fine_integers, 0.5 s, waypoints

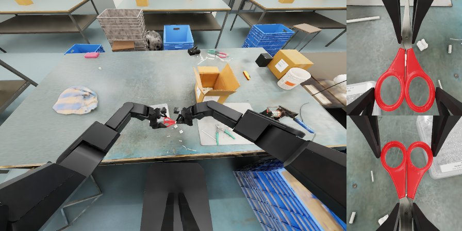R 494 -7 84, 0 64 -77, 100 -1 -1, 15. L 496 74 82, 0 -71 -70, -100 -1 1, 71. Base. Camera 218 23 637, 50 0 -86, -1 -100 0
49400,-748,8377,-18320,-18039,-6532,1472,49560,7376,8225,17642,-17483,7258,7081,0,0,0

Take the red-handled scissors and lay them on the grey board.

49726,-1201,7889,-18577,-17971,-6430,213,49353,7338,8277,17539,-17494,7224,9614,0,0,-2
